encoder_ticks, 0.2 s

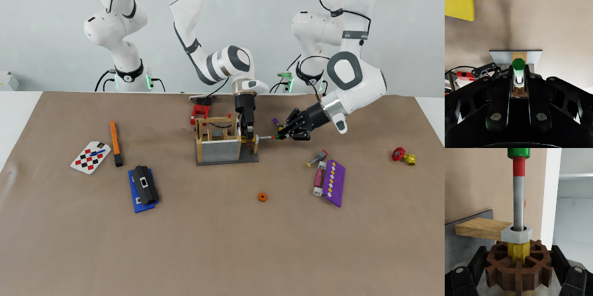R joints 42 23 20 -122 -106 119 50, 450 90 69, 92 6 -38, 38 3 92, 76. L joints -24 -7 13 -147 -66 128 -52, 434 208 85, 6 -74 -67, 100 8 0, 17. Camera 1073 -34 853, -60 3 -80, 2 100 3
2524,2309,2280,661,840,3406,2618,76,1778,1969,2193,378,1297,3509,1454,17

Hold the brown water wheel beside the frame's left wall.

2524,2308,2280,659,837,3406,2621,40,1782,1965,2196,374,1304,3509,1454,0
